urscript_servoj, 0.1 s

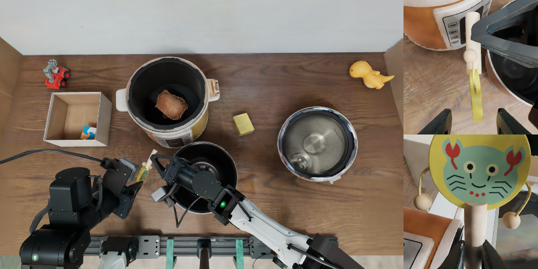R joints 54 90 42 41 -7 -102, 266 136 236, 50 86 -12, -11 20 97, 14. L joints -3 51 63 -70 19 20, 200 186 257, 49 -34 -80, -48 -87 7, 36. Camera 156 0 858, 27 1 -96, 0 -100 -1
servoj([0.9372, 1.5634, 0.7342, 0.7159, -0.1220, -1.7820]) # right
rq_move(215) # right
servoj([-0.0593, 0.8854, 1.0995, -1.2239, 0.3315, 0.3436]) # left
rq_move(154) # left

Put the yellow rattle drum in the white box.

rq_move(230) # right
servoj([-0.0977, 0.8815, 1.0485, -1.1710, 0.2797, 0.2901]) # left
